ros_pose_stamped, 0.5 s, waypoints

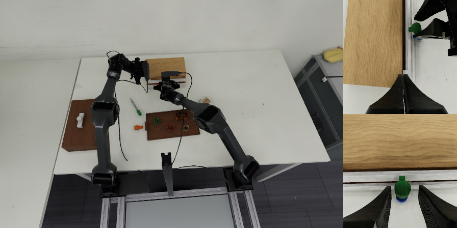R 530 25 65, 76 -1 -65, 1 -100 2, 35. L 545 137 137, 31 -47 -82, -94 -2 -34, 0. Camera -171 18 954, 49 -1 -87, -5 -100 -1
right_pose: {position: {x: 0.5300, y: 0.0253, z: 0.0650}, orientation: {x: 0.910, y: 0.006, z: 0.415, w: 0.006}}
right_gripper: {position: 0.0354}
left_pose: {position: {x: 0.5449, y: 0.1374, z: 0.1374}, orientation: {x: 0.650, y: -0.700, z: 0.292, w: 0.051}}
left_gripper: {position: 0.0000}

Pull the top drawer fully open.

right_pose: {position: {x: 0.5344, y: 0.0277, z: 0.0655}, orientation: {x: 0.907, y: 0.007, z: 0.422, w: -0.003}}
right_gripper: {position: 0.0125}
left_pose: {position: {x: 0.5449, y: 0.1374, z: 0.1372}, orientation: {x: 0.650, y: -0.700, z: 0.292, w: 0.050}}
